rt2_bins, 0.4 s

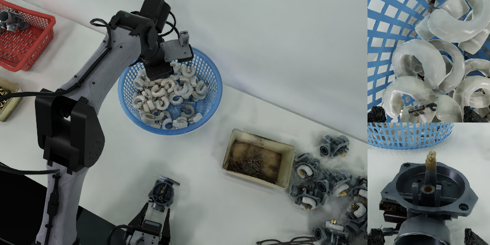R 192 93 38, 96 20 -21, 20 -98 -1, 55. L 545 256 76, 30 -6 -95, -72 -66 -19, 53. Camera 160 -5 770, 34 18 -92, 44 -90 -1

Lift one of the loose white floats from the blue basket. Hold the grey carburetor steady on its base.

0 128 128 128 128 128 128 108 128 128 128 128 128 128 115
